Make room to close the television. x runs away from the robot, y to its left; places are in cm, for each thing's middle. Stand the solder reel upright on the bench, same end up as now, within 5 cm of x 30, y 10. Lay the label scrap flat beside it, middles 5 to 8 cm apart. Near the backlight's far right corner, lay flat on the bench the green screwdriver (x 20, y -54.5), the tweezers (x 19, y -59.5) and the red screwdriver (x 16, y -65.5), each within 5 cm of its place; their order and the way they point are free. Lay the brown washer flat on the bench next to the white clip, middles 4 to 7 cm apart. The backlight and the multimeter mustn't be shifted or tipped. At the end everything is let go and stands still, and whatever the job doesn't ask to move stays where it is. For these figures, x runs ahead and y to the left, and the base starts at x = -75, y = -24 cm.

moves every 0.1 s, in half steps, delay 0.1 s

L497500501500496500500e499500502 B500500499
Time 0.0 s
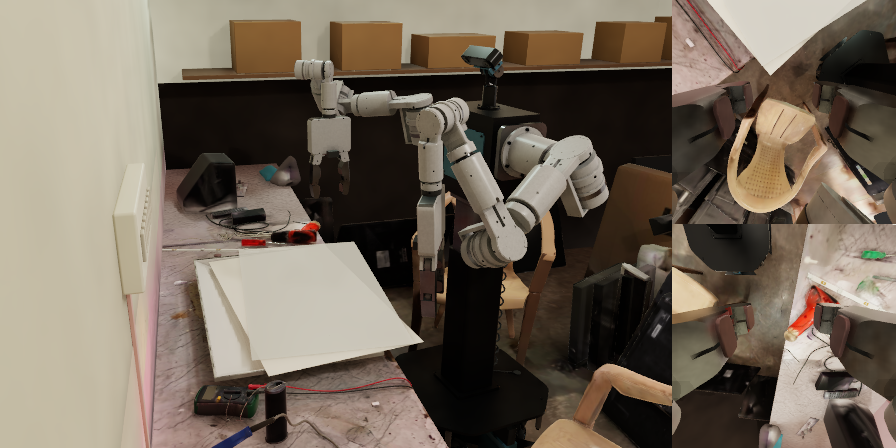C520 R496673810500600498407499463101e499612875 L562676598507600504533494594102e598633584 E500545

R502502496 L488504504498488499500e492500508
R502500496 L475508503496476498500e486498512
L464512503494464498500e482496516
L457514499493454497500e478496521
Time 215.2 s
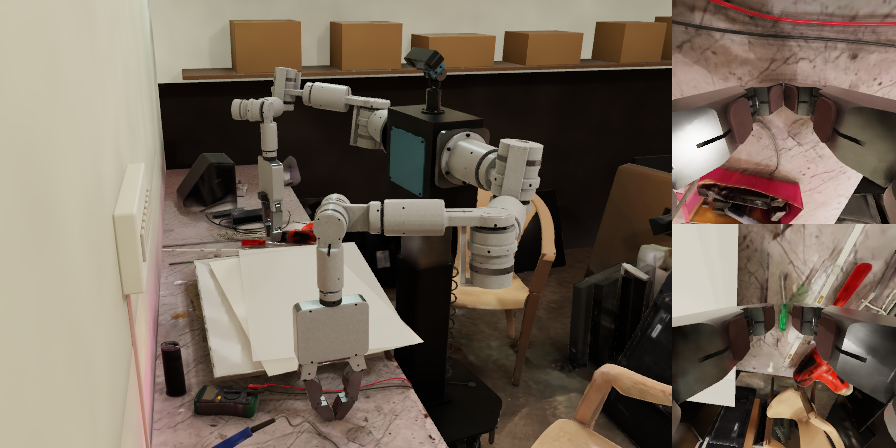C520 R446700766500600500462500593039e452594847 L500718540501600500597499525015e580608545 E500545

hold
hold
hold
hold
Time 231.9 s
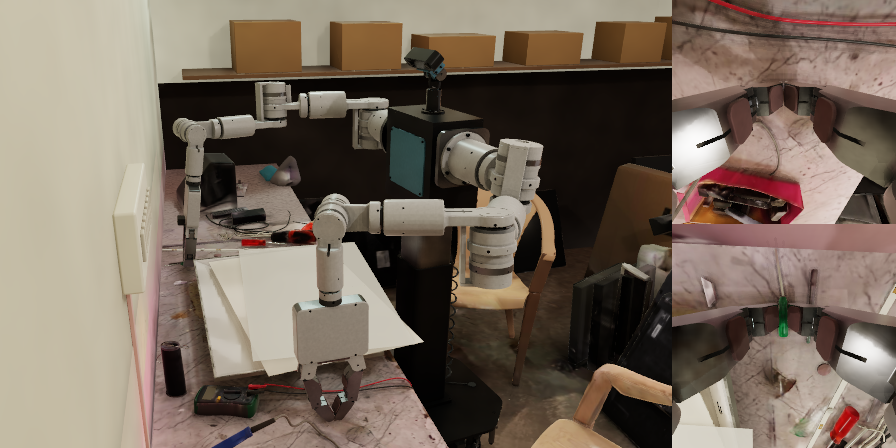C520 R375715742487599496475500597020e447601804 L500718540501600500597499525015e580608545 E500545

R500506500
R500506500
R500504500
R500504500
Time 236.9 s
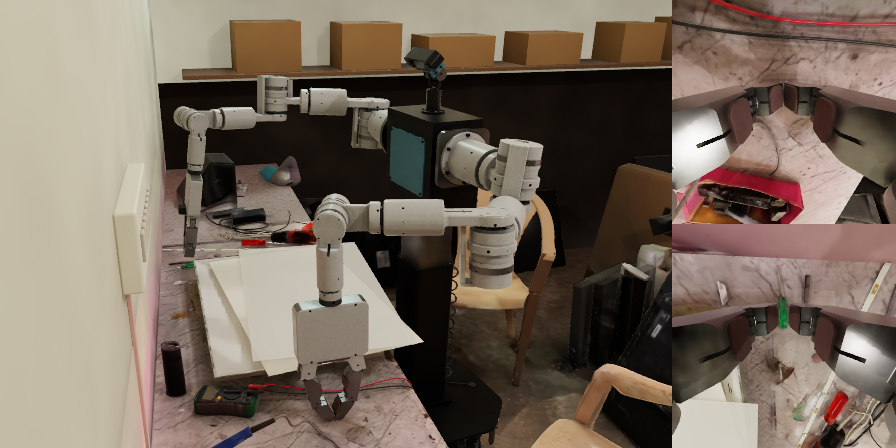C520 R377705742486599496475500597033e447596807 L500718540501600500597499525015e580608545 E500545

R508472501
R507472503
R508472501500500500508
R508472501
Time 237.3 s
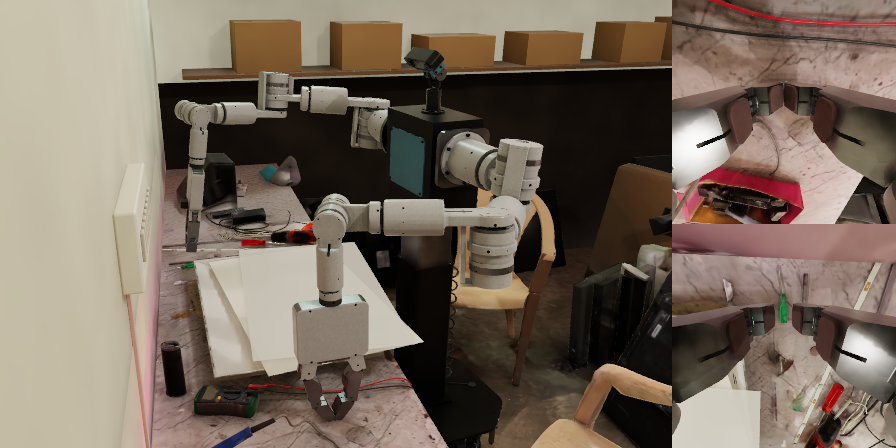C520 R379700743486599496475500597033e447593808 L500718540501600500597499525015e580608545 E500545

R506480500
R502490501500500500507
hold
hold
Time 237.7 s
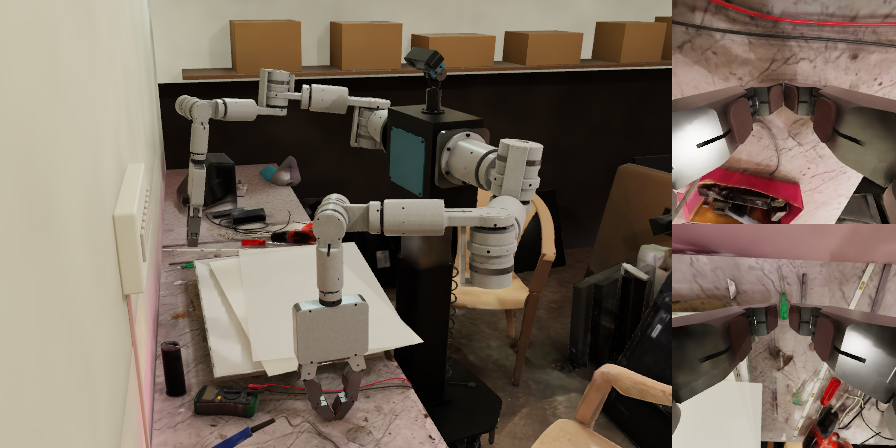C520 R380696743486599497475500597032e448591809 L500718540501600500597499525015e580608545 E500545

hold
hold
R500500500500500500508
hold
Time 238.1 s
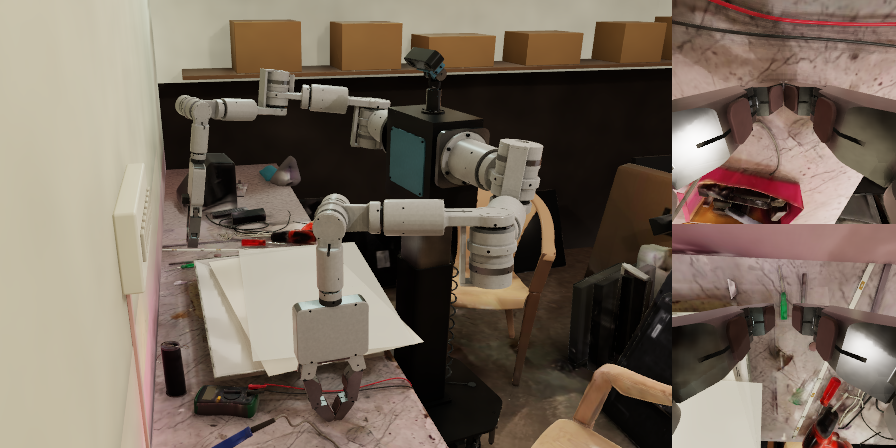C520 R380696743486599497475500597033e448591809 L500718540501600500597499525015e580608545 E500545

hold
hold
hold
R500500500500500500505
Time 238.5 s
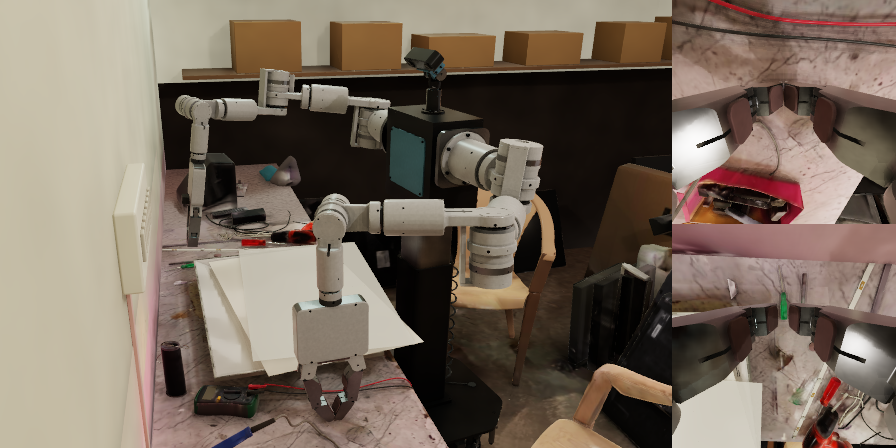C520 R380696743486599497475500597027e448591809 L500718540501600500597499525015e580608545 E500545

hold
hold
R500500500500500500509
hold
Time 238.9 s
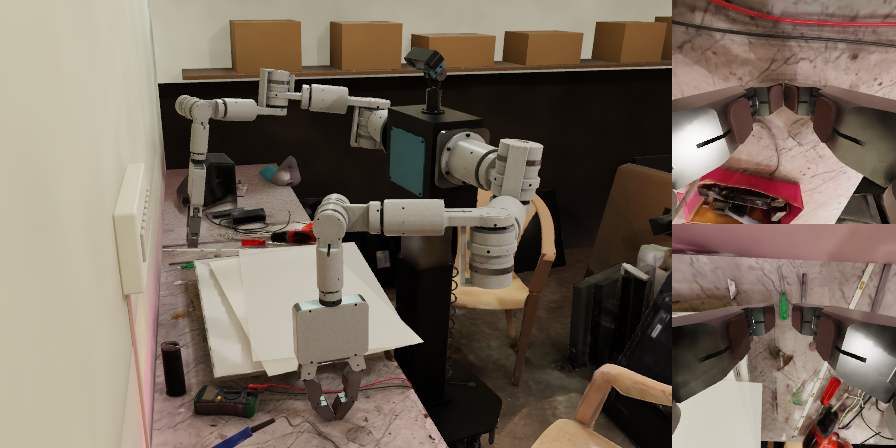C520 R380696743486599497475500597032e448591809 L500718540501600500597499525015e580608545 E500545

hold
hold
hold
R498500499500500500508
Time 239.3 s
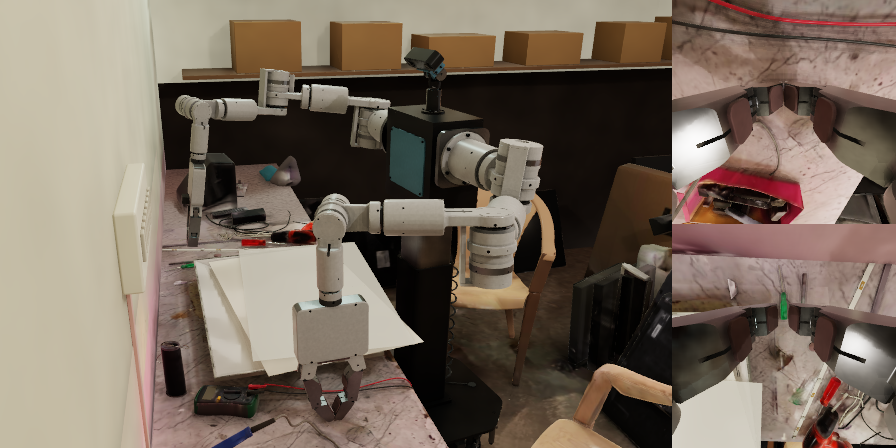C520 R380696743486599497475500597031e448591809 L500718540501600500597499525015e580608545 E500545

hold
hold
R500500500500500500506
hold
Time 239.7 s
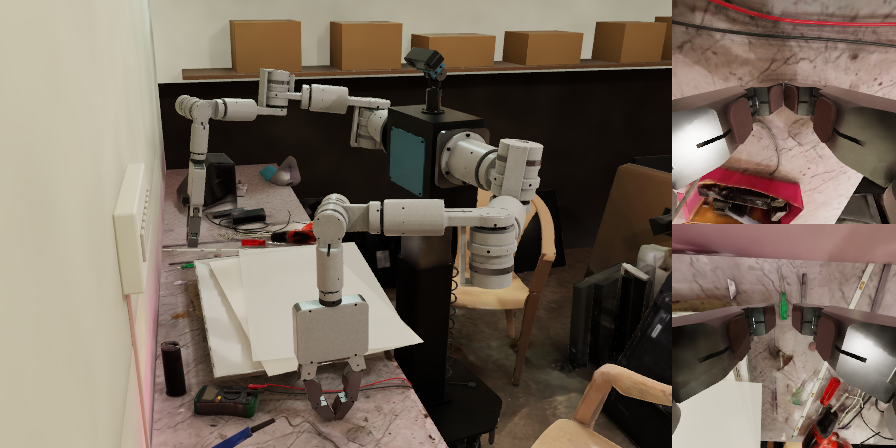C520 R380696743486599497475500597036e448591809 L500718540501600500597499525015e580608545 E500545

R500500500500500500505
hold
hold
R500500500500500500509
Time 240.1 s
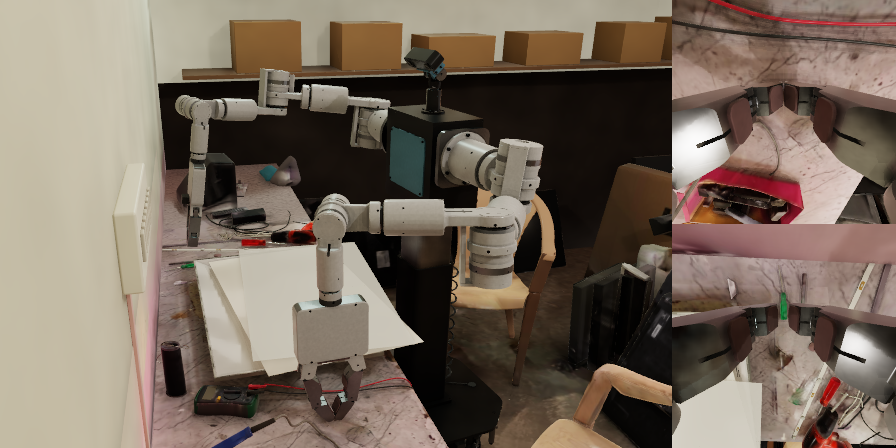C520 R380696743486599497475500597031e448591809 L500718540501600500597499525015e580608545 E500545

hold
hold
hold
hold
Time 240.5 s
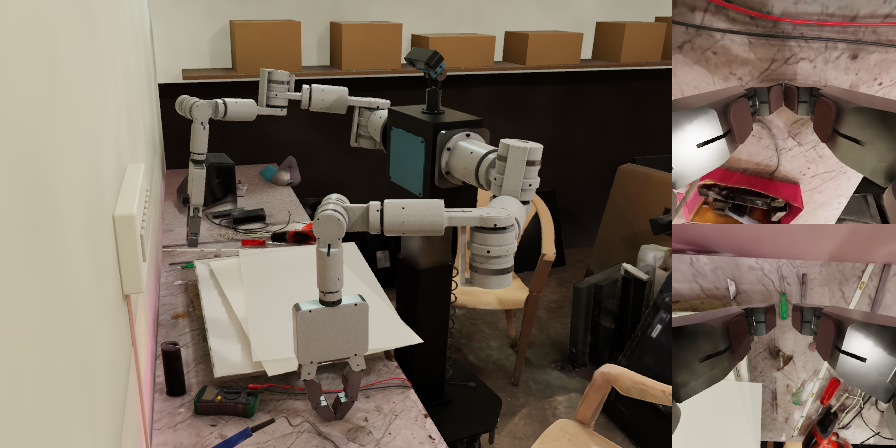C520 R380696743486599497475500597030e448591809 L500718540501600500597499525015e580608545 E500545

R500500500500500500506
hold
hold
R500500500500500500508
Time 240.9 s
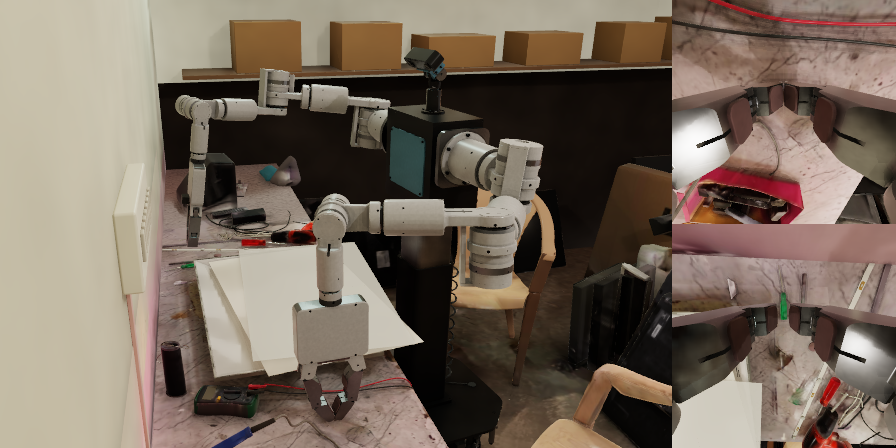C520 R380696743486599497475500597032e448591809 L500718540501600500597499525015e580608545 E500545

hold
R500500500500500500505
hold
hold
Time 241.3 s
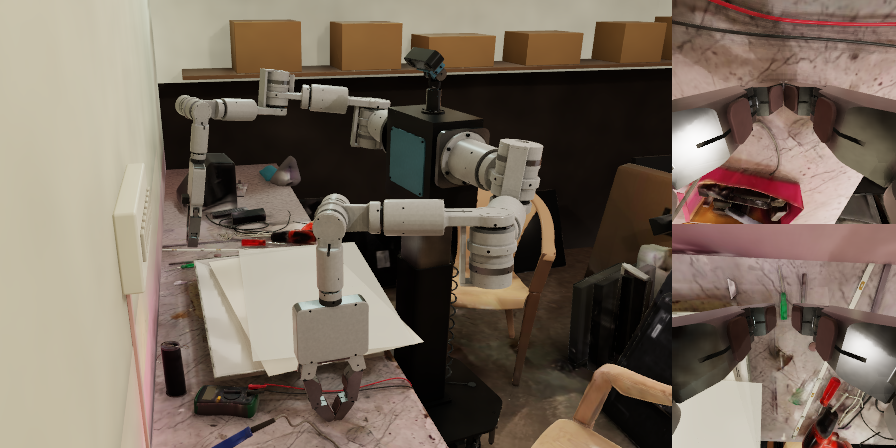C520 R380696743486599497475500597031e448591809 L500718540501600500597499525015e580608545 E500545

R500500500500500500509
hold
hold
hold
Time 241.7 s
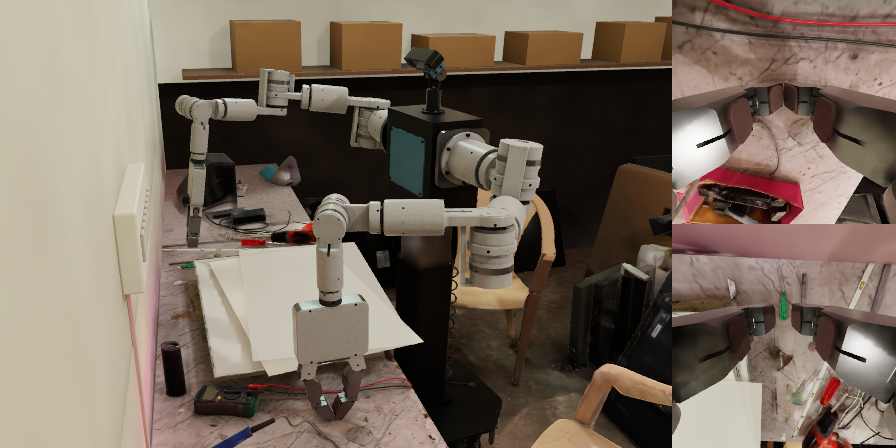C520 R380696743486599497475500597035e448591809 L500718540501600500597499525015e580608545 E500545

hold
R500498500500500500507
hold
hold
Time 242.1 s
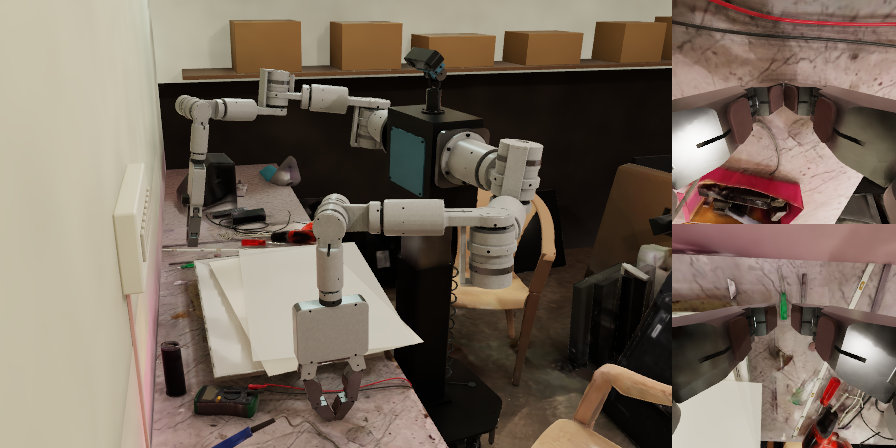C520 R380696743486599497475500597030e448591809 L500718540501600500597499525015e580608545 E500545

R500500500500500500508
hold
hold
hold
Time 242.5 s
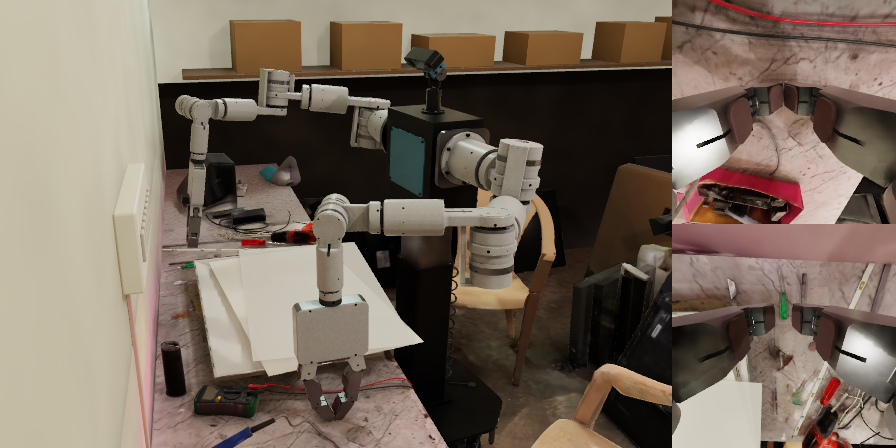C520 R380696743486599497475500597035e448591809 L500718540501600500597499525015e580608545 E500545

hold
R500500500500500500509
hold
hold
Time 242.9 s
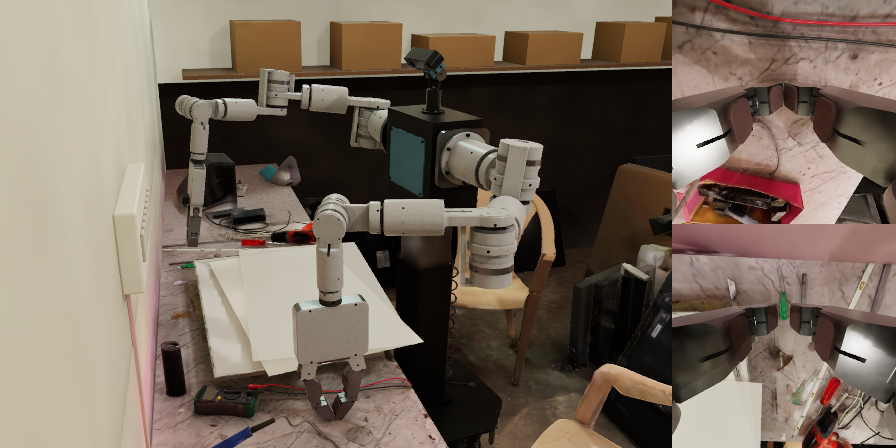C520 R380696743486599497475500597032e448591809 L500718540501600500597499525015e580608545 E500545

R500500500500500500505
hold
R500500500500500500505
hold
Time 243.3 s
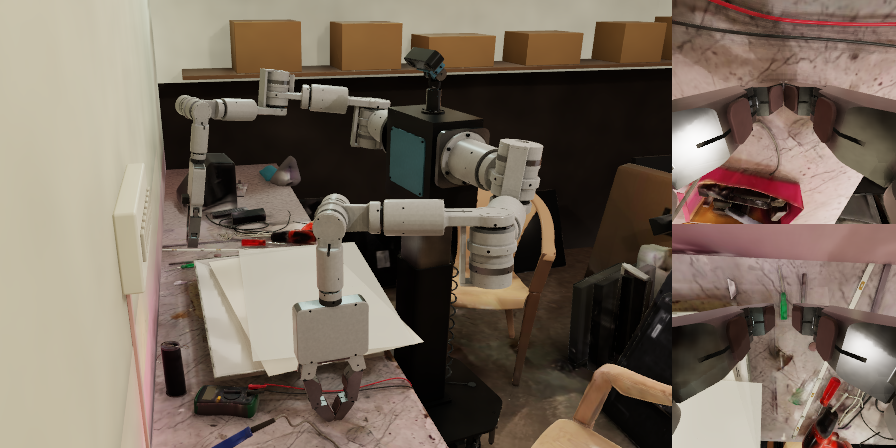C520 R380696743486599497475500597035e448591809 L500718540501600500597499525015e580608545 E500545

hold
R500500500500500500509
hold
hold
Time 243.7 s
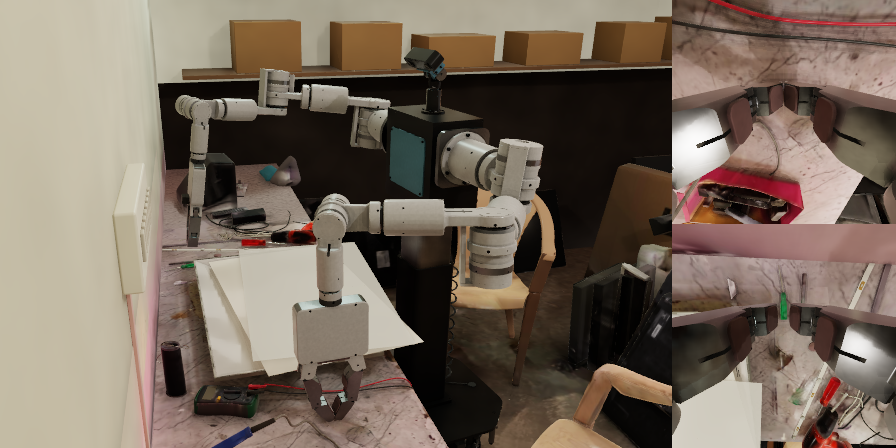C520 R380696743486599497475500597032e448591809 L500718540501600500597499525015e580608545 E500545

hold
hold
R500500500500500500508
hold
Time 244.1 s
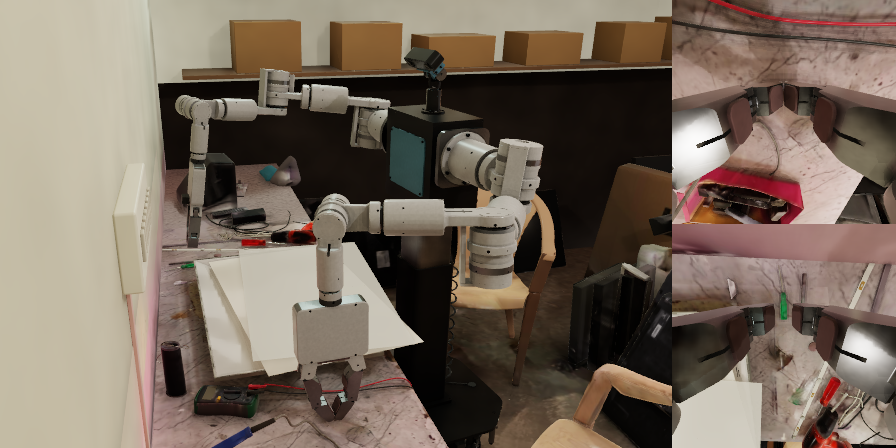C520 R380696743486599497475500597034e448591809 L500718540501600500597499525015e580608545 E500545

hold
R500500500500500500507
hold
R500500500500500500505
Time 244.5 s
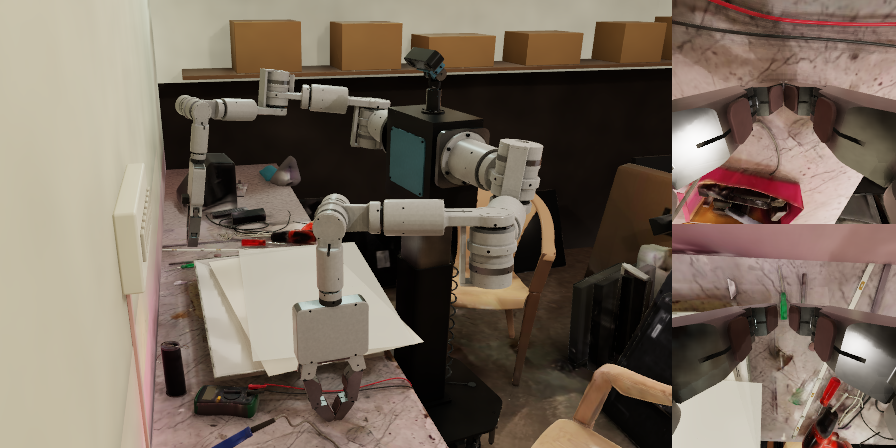C520 R380696743486599497475500597027e448591809 L500718540501600500597499525015e580608545 E500545

hold
hold
R500500500500500500508
hold
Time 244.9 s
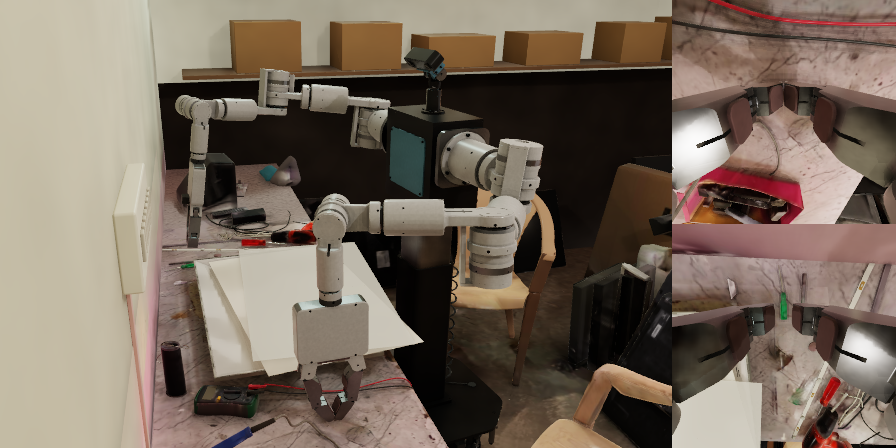C520 R380696743486599497475500597033e448591809 L500718540501600500597499525015e580608545 E500545

hold
R514510529500504496505e496504524
R547534597502512484500e494514578
R574550647505518476507e497520613
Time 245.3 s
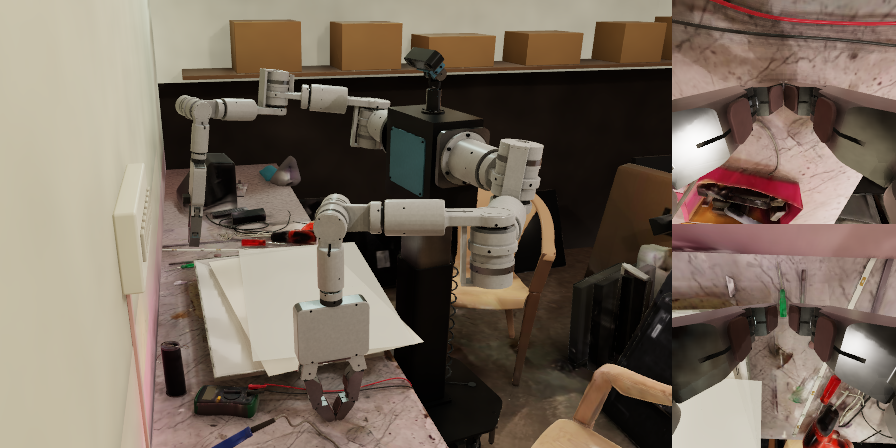C520 R383698747489599497477501597032e447592813 L501718540501600500597499525015e580608545 E500545

R565542620505516483500e502516594
R530520558503508493500e502508546
R505504513501502498508
hold
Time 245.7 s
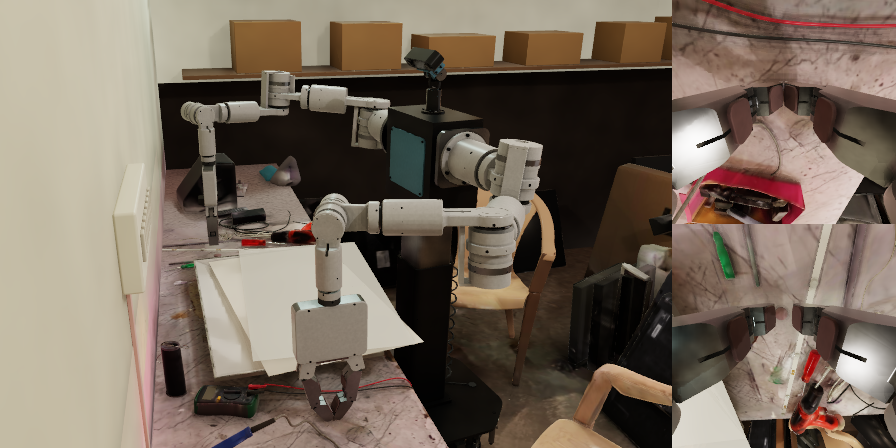C520 R393705769500600501487499599032e448595829 L499718541501600500597499524015e579608545 E500545

R500500500500500500505
hold
hold
R500500500500500500508
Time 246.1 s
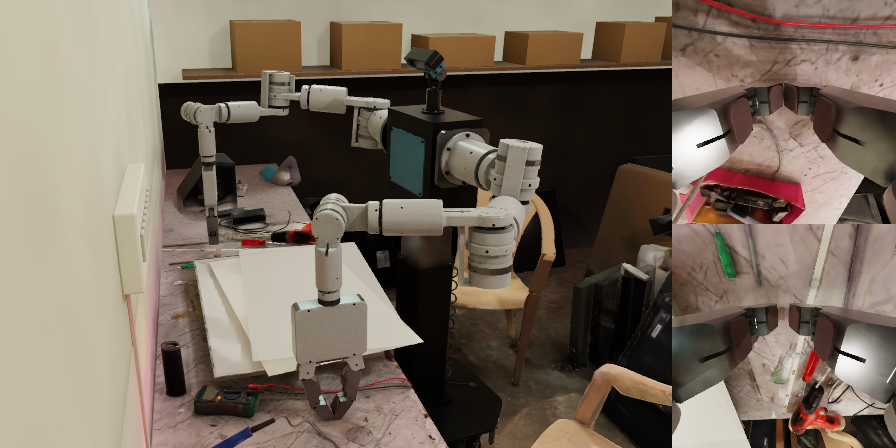C520 R393705769500600501487499599032e448595829 L499718541501600500597499524015e579608545 E500545

hold
hold
R500500500500500500506
hold
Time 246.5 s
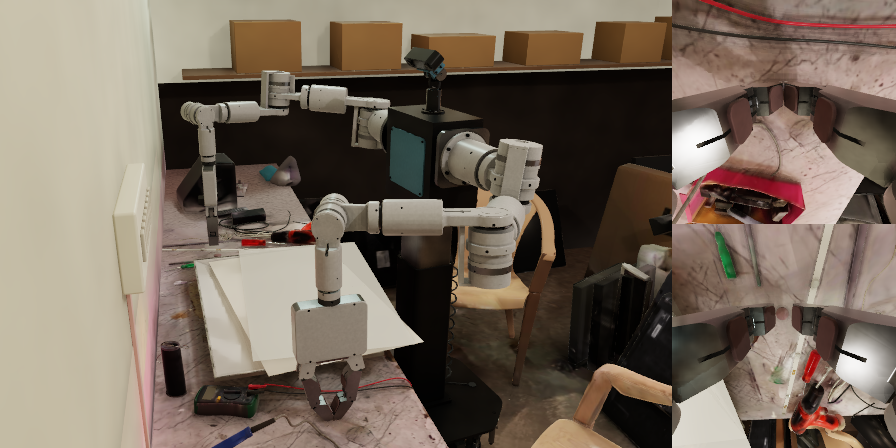C520 R393705769500600501487499599031e448595829 L499718541501600500597499524015e579608545 E500545

R500500500500500500506
hold
hold
R500500500500500500508
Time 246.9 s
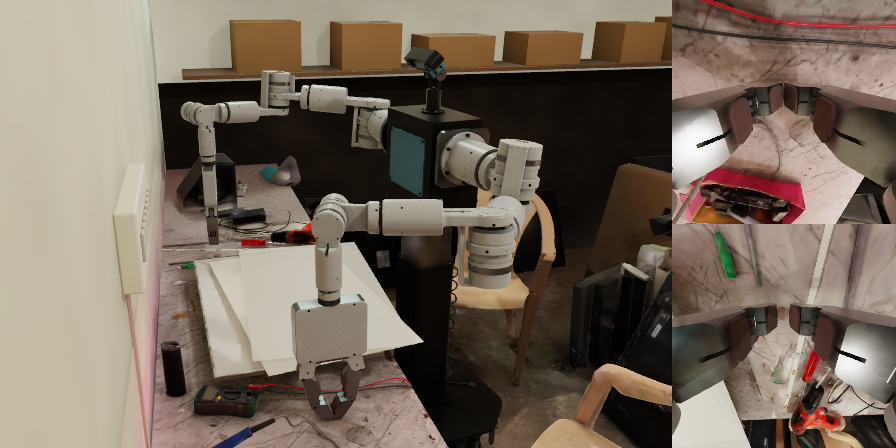C520 R393705769500600501487499599032e448595829 L499718541501600500597499524015e579608545 E500545

hold
hold
hold
hold
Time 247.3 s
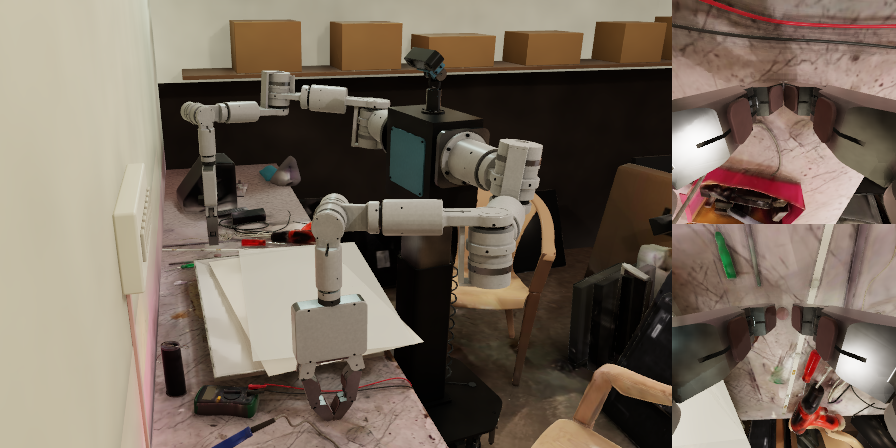C520 R393705769500600501487499599030e448595829 L499718541501600500597499524015e579608545 E500545

R500500500500500500508
hold
hold
R500500500500500500507
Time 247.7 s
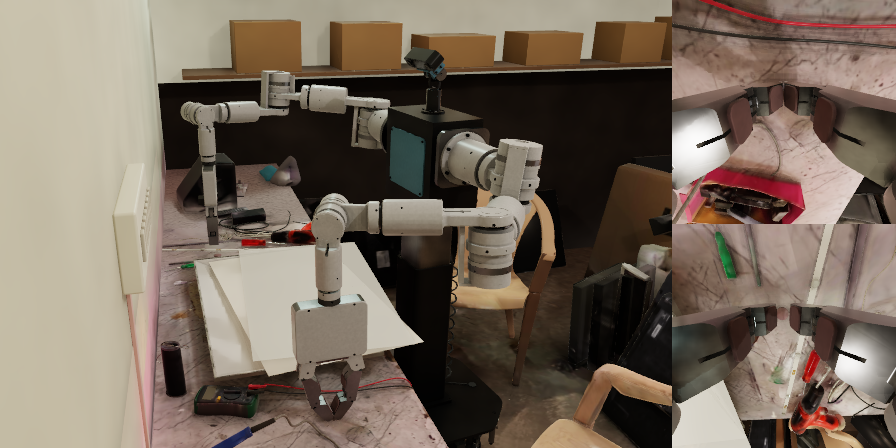C520 R393705769500600501487499599033e448595829 L499718541501600500597499524015e579608545 E500545

hold
hold
hold
hold
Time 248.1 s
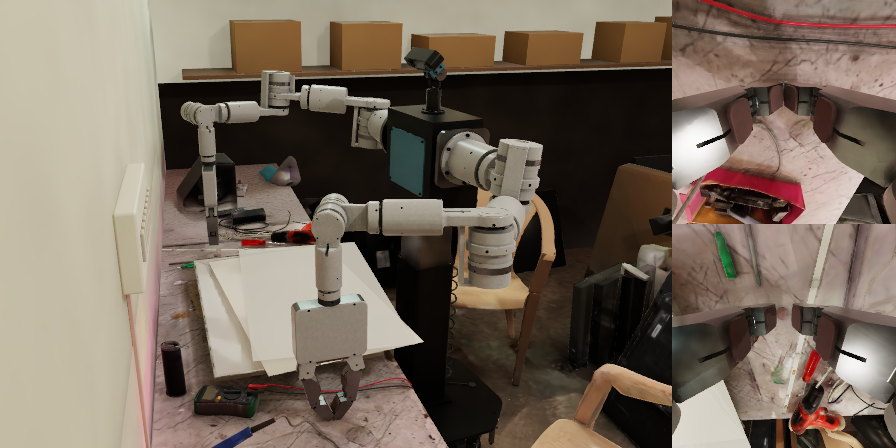C520 R393705769500600501487499599030e448595829 L499718541501600500597499524015e579608545 E500545

R500500500500500500508
hold
hold
R500500500500500500507
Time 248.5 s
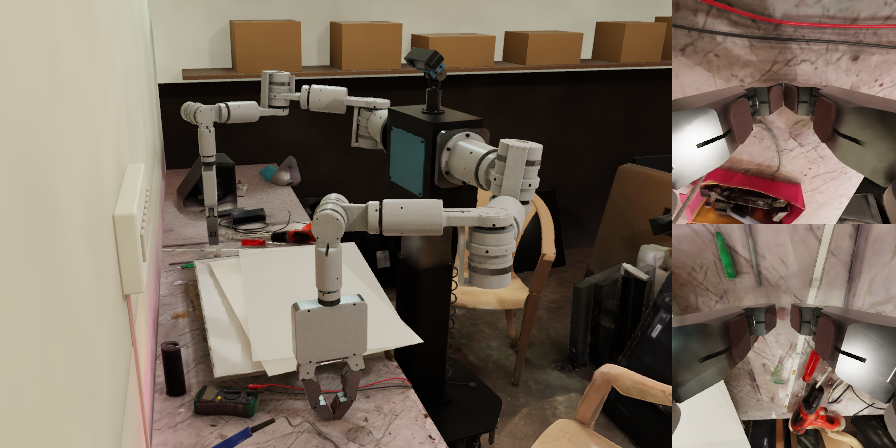C520 R393705769500600501487499599034e447595829 L499718541501600500597499524015e579608545 E500545

hold
R500498500500500500505
hold
hold
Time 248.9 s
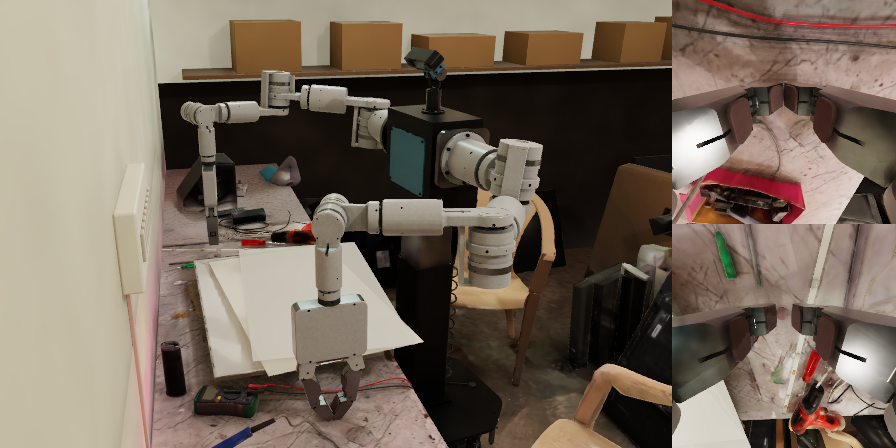C520 R393705769500600501487499599030e447595829 L499718541501600500597499524015e579608545 E500545

R500500500500500500509
hold
hold
hold
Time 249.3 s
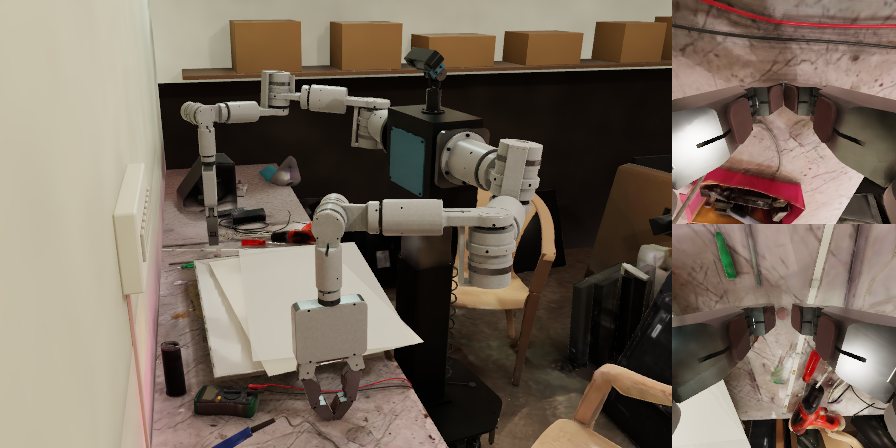C520 R393705769500600501487499599035e447595829 L499718541501600500597499524015e579608545 E500545

hold
R500500500500500500507
hold
hold
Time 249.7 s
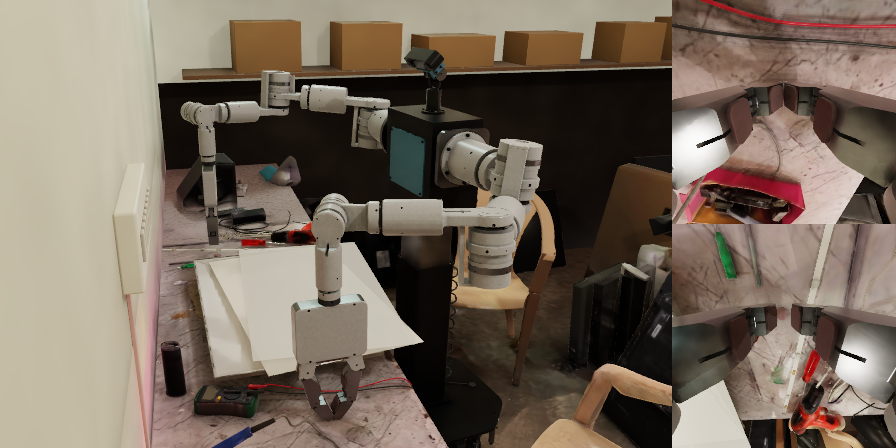C520 R393705769500600501487499599030e447595829 L499718541501600500597499524015e579608545 E500545

R500500500500500500508
hold
hold
R500510500500500500517
